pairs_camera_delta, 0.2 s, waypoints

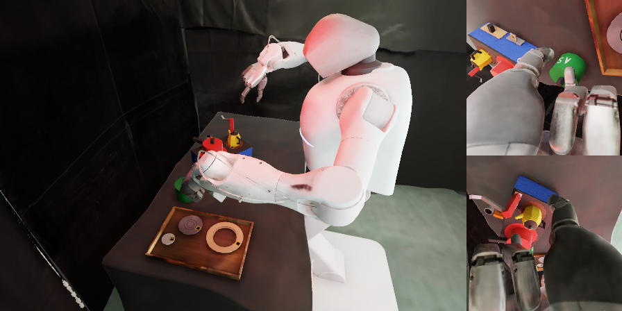R 81 -268 1254, -15 72 68, 93 -14 35, 67, tips -54 -57 200, -52 -138 201, -24 -78 95, -3 -79 90, 15 -86 80. L -98 123 931, 24 54 81, -97 19 16, 27, tips -47 77 195, -46 113 195, -26 77 97, -6 78 92, 12 85 81. Camera 784, 0 -82 -58

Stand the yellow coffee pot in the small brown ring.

R: position x=+0 y=+0 z=+0 rotation rx=+0.1 ry=+0.1 rz=+0.1 grip=+2 thumb thumb_x=+0 thumb_y=+0 thumb_z=+0 index index_x=+0 index_y=+0 index_z=+0 ring ring_x=+0 ring_y=+0 ring_z=+0 | L: position x=+41 y=-11 z=-39 rotation rx=-0.2 ry=+5.6 rz=-1.9 grip=+2 thumb thumb_x=+0 thumb_y=+1 thumb_z=+0 index index_x=+0 index_y=+0 index_z=+0 ring ring_x=+0 ring_y=+0 ring_z=+0
